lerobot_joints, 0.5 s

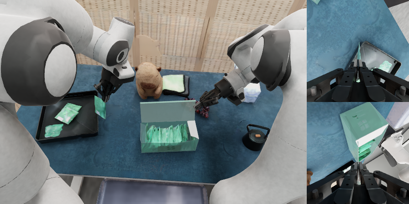R joints -7 25 -5 -117 45 92 20, 457 -175 154, -38 79 -49, -85 -8 52, 2. L joints -36 1 25 -133 15 118 71, 445 218 188, -20 28 -94, -66 67 34, 1. Camera -129 15 832, 66 0 -75, 4 -100 3
{"right_j1.pos": -7.4, "right_j2.pos": 25.0, "right_j3.pos": -5.5, "right_j4.pos": -116.8, "right_j5.pos": 45.0, "right_j6.pos": 91.8, "right_j7.pos": 20.1, "right_grip.pos": 2, "left_j1.pos": -35.9, "left_j2.pos": 1.2, "left_j3.pos": 25.1, "left_j4.pos": -132.8, "left_j5.pos": 15.4, "left_j6.pos": 118.5, "left_j7.pos": 71.4, "left_grip.pos": 2}

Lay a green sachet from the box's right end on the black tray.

{"right_j1.pos": -7.4, "right_j2.pos": 25.0, "right_j3.pos": -5.5, "right_j4.pos": -116.8, "right_j5.pos": 45.0, "right_j6.pos": 91.7, "right_j7.pos": 20.1, "right_grip.pos": 0, "left_j1.pos": -25.5, "left_j2.pos": 37.4, "left_j3.pos": 28.1, "left_j4.pos": -90.4, "left_j5.pos": 0.9, "left_j6.pos": 91.3, "left_j7.pos": 58.4, "left_grip.pos": 0}
